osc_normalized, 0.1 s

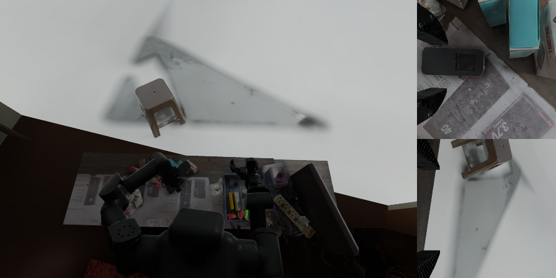R 478 -218 162, 80 14 -58, 16 -99 -2, 105. L 321 190 56, -4 3 -100, -73 -69 1, 64. Camera 72 -33 1373, 40 2 -92, 4 -100 0

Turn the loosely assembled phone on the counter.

[0.000, 0.000, 0.000, 0.000, 0.000, 0.000, -1.00, -0.001, 0.003, -0.002, 0.004, -0.001, -0.001, -0.19]
